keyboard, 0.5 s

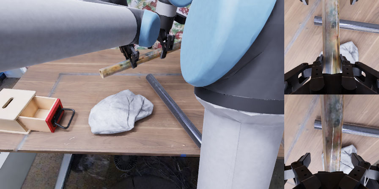R 60 396 634, -17 98 -11, 56 0 -83, 85. L -42 395 562, 17 98 12, 56 1 -83, 30. Camera 621, 0 72 69, 100 0 0

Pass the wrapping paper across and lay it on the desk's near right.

R> f1 x40 L> x30
